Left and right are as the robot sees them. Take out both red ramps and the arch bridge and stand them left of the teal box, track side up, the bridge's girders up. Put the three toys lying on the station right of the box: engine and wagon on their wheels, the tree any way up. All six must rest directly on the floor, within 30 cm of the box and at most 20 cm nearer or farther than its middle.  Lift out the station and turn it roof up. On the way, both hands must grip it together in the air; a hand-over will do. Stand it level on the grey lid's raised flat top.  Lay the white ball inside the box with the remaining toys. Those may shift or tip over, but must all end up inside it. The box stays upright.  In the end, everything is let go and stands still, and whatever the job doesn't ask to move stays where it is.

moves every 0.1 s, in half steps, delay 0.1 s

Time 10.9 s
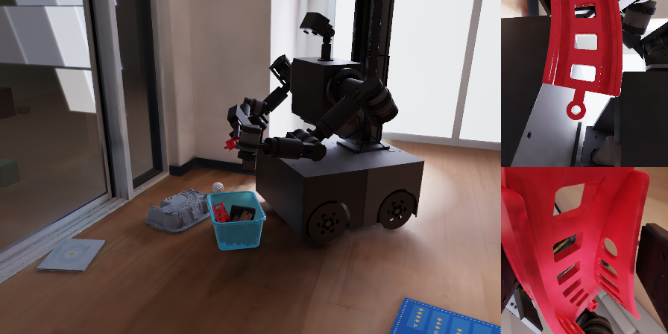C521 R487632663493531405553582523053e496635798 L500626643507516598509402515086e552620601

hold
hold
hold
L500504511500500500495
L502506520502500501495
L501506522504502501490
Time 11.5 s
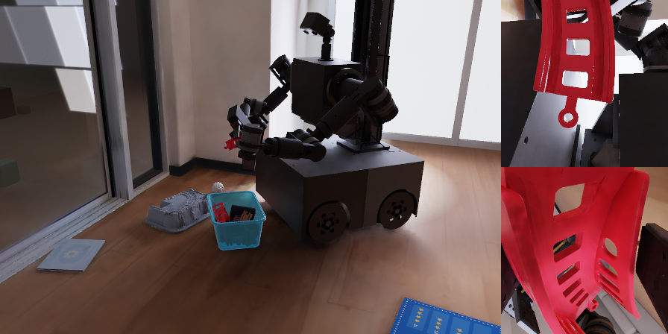C521 R487632663493531405553582523053e496635798 L500626645507516599510402515083e552621602

L500506519504502501490
L498506516502500501490
L499506515501500503491
L500504513
L500502511502500501494
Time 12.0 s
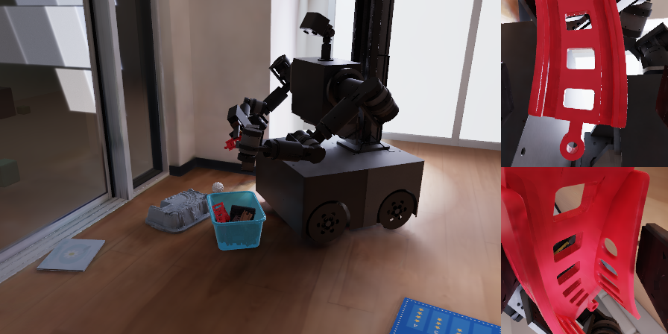C521 R487632663493531405553582523053e496635798 L500627649507513599511401512067e552623605

L500502511502500501495
L500502511
L501502509
L501502509
L501502509e508510494
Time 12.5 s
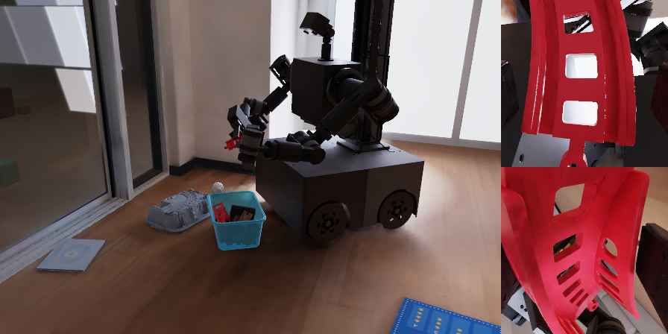C521 R487632663493531405553582523053e496635798 L500628652507512599512401512063e553625607

L500502506e509508493
L502502507
L500502506
L501500504
L501500504
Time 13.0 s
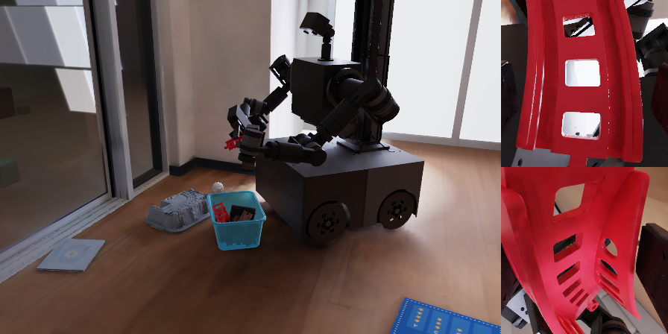C521 R487632663493531405553582523053e496635798 L500628653507512599512401511063e554626607

L501500504
L501500504
L501502504
L501502504e507506492
L501500504e508506490
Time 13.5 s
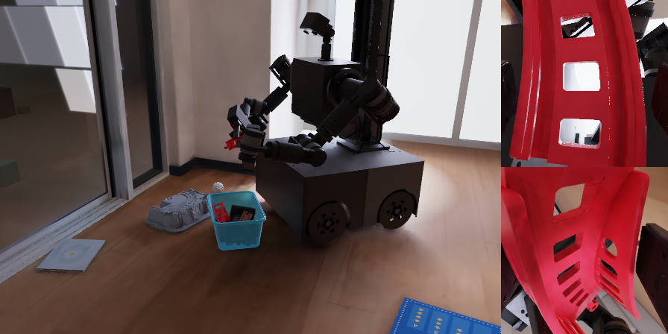C521 R487632663493531405553582523053e496635798 L500628655507512599512401511063e554627608

L501500504
L501500504
L501502504
hold
L499500502500500500495
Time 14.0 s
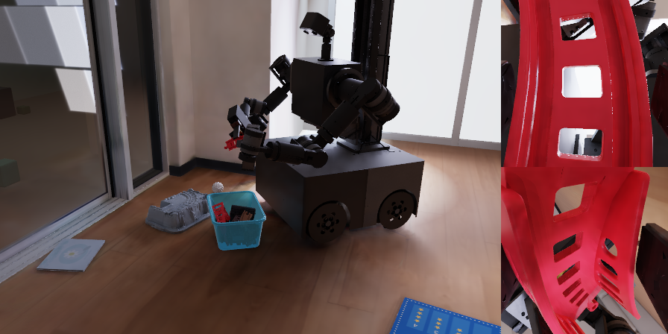C521 R487632663493531405553582523053e496635798 L500628656507512599512401511063e555628607

L500500500500500500495
L500500500500500500490
L500500500500500500490
L500500500500500500490
L500500500500500500490
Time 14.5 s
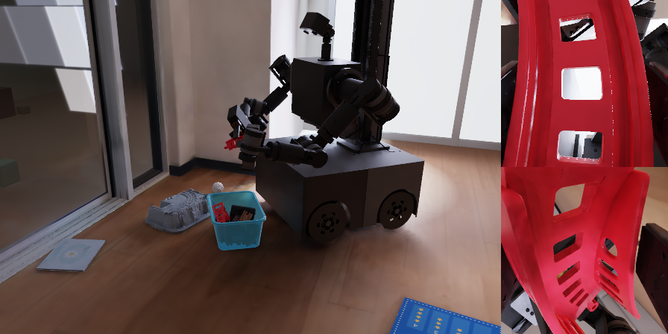C521 R487632663493531405553581523053e496635798 L500628656507512599512401511049e555628607

L500500500500500500490
L500500500500500500490
L500500500500500500495
L500500500500500500495
L500500500500500500495
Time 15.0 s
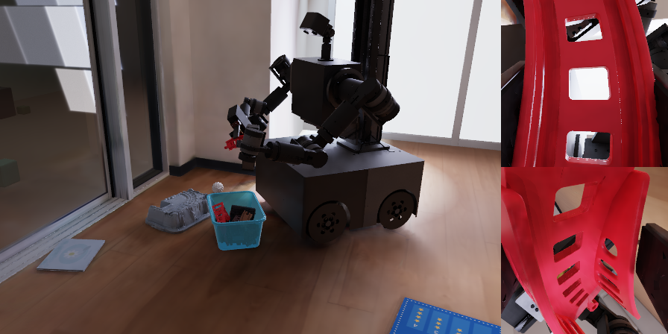C521 R487632663494531405554581523053e496635798 L500628656507512599512401512044e555628607

L500500500500500500505
hold
hold
R500500500500500500535
R500498500500500500535
R500500500500500500514
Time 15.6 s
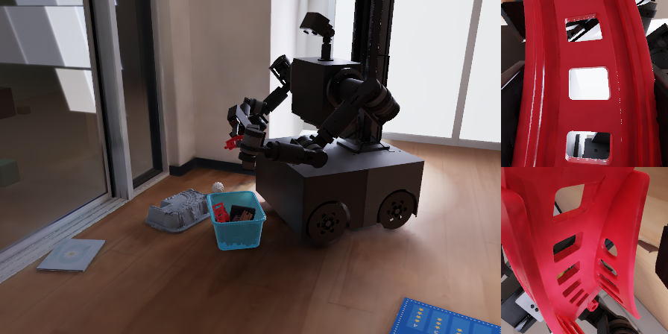C521 R487632663494531405554581523079e496635799 L500628656507512599512401512044e555628607

hold
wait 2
R503466535
R505434570
R501456545
R498492512
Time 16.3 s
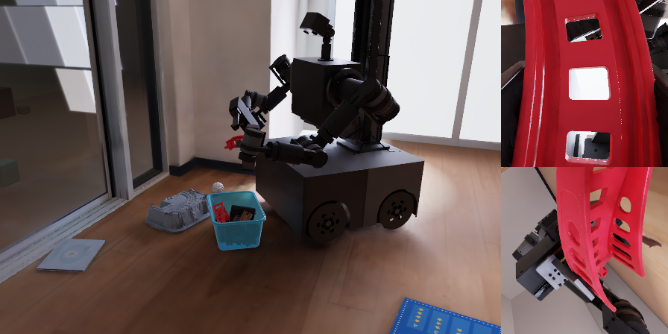C521 R489624670494530405553582523087e494634803 L500628656507512599512401512044e555628607

hold
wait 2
L494510498498496499500e503504499
L479542493492488499500e511512498
L461586484482478498500e521520495
L447628469472468496500e531530492
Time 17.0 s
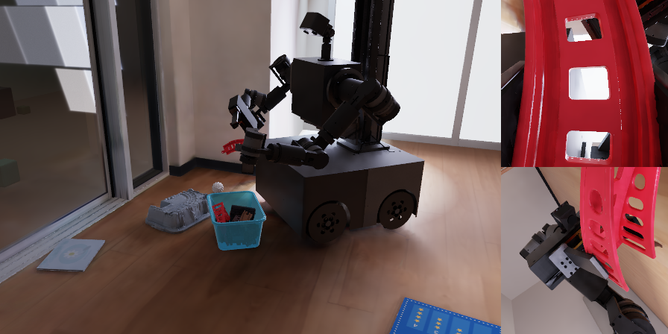C521 R488623671494531405553582523087e494633804 L497635655500517599510402517044e557630607

L445666447460464499500e540536489
L451694421451464502500e547540487
L466710397441466505500e555542488
L487716370431472510500e563544490
L506704351426480512500e567540490
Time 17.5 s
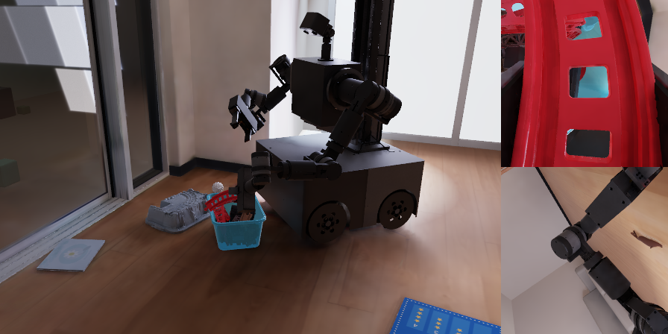C521 R488623671494531405553582523087e494633804 L485683634469557576501420560044e569640604

L521678344425490514500e565534489
L531648346425500514500e564530493
L536612362432508512500e558524493
L531580382438514512500e551518493
L526554407449516512500e544514494
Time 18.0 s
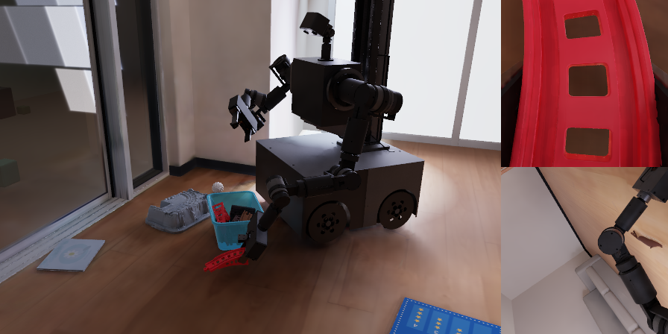C521 R488623671494531405553582523087e494633804 L490723595456587525508476597044e585648602

L518532436463514508500e533510497
L512518466480508503500e518504498
L504506489493504502500e506502500
hold
hold
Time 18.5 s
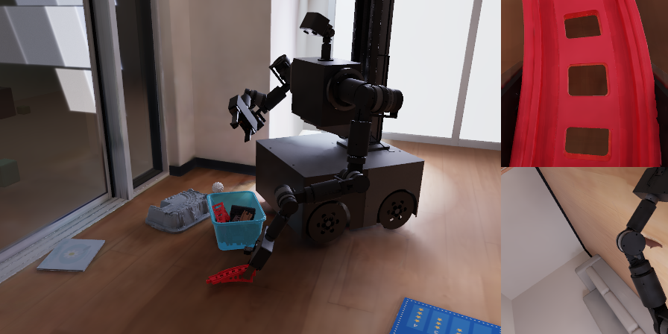C521 R488623671494531405553582523087e494633804 L494730583453588508517500599044e592650601

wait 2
L501510498
L500520500
L500522500499500497500
L500522500
L498512499500500500518
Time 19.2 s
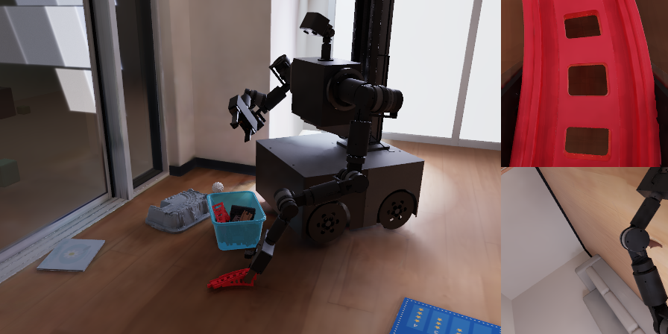C521 R488623671494531405553582523087e494633804 L494734583454589508517500599044e591650601

L500502500500500500518
L500500500500500500506
hold
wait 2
L511458500
L522418497
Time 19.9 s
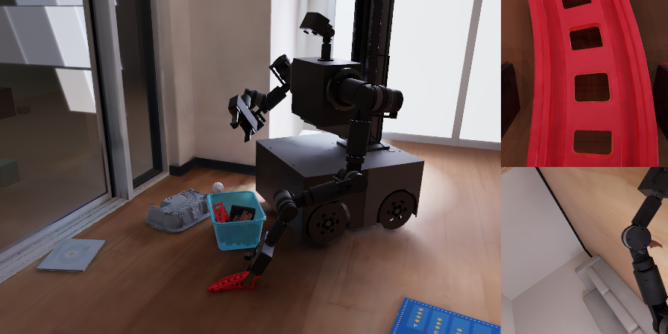C521 R488623671494531405553582523087e494633804 L494733583454589508517500599062e591650601

L521406495
L516406497
L504414518497510501495
L491418537497518503495
L486426552499524504490
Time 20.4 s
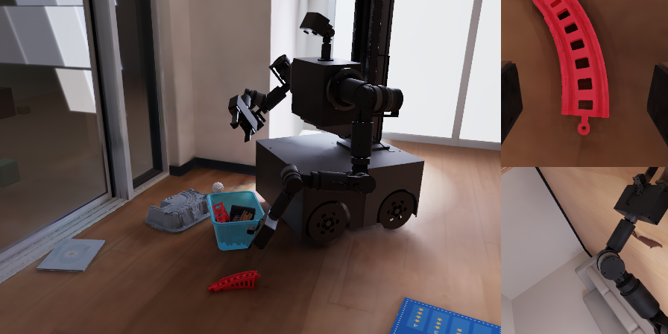C521 R488623671494531405553582523087e494633804 L497707586454588510523501597058e595649598

L482432564499530504490
L477428566496532505490
L477428566496532505490
L487460536499518502495
L497492508
